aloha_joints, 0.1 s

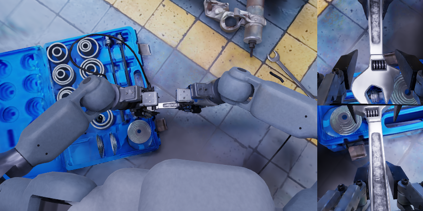R joints -15 51 -59 97 17 -28 -38, 313 19 156, -9 49 -87, 98 17 0, 23. L joints 64 -43 4 -108 4 29 49, 300 85 171, 10 -55 -83, -98 -17 0, 51. Camera 98 57 1442, 16 2 -99, 12 -99 0
[1.121, -0.751, 0.064, -1.891, 0.064, 0.509, 0.862, 0.50, -0.256, 0.895, -1.038, 1.685, 0.293, -0.497, -0.670, 0.22]

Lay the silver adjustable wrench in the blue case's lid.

[1.112, -0.785, 0.088, -1.855, 0.085, 0.495, 0.847, 0.49, -0.256, 0.895, -1.037, 1.685, 0.293, -0.497, -0.670, 0.00]
